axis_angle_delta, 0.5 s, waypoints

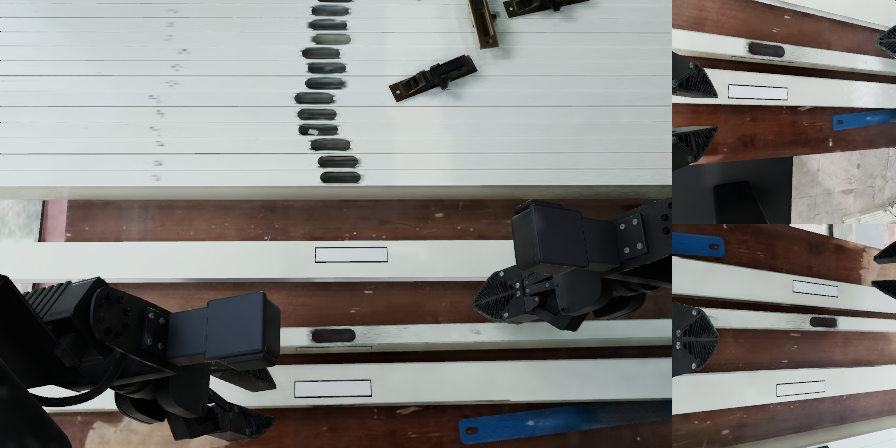R 342 -109 68, 0 50 -87, 100 1 1, 0. L 244 114 75, -10 -47 -88, -99 -1 12, 28. Camera 157 43 781, 35 0 -94, -1 -100 0

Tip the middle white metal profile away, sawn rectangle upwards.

right position: -1.3 0.1 -1.4; rotation: 0.42 0.77 0.49 0.5
left position: 2.3 -0.6 0.4; rotation: -0.05 1.00 0.02 5.6; gripper: 2.8
